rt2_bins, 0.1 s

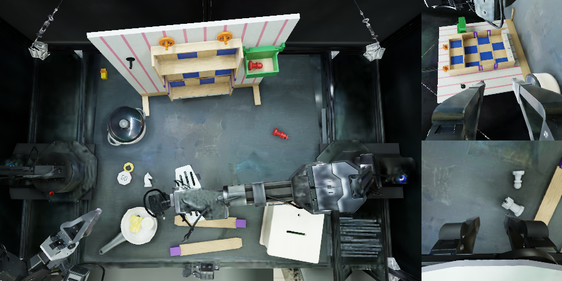R -51 29 90, 3 -11 -99, -96 -26 0, 35. L -104 286 198, 62 -77 -13, -6 12 -99, 30. Camera 15 -2 855, 11 -1 -99, 0 -100 1

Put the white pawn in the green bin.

0 123 119 125 128 128 128 100 128 128 128 128 128 128 125
